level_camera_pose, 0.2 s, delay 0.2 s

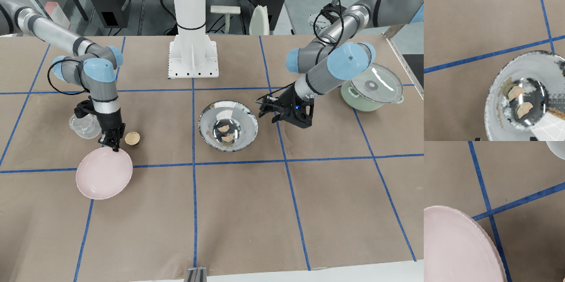R -343 708 286, -11 89 -45, 22 46 86, 7. L 221 603 371, -33 94 7, -92 -34 20, 55. Camera 807, 3 91 41, 100 -3 0
R414677322489589455522546586007 L555651343467594507408466520055

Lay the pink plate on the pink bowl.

R414678322489589455522546586000
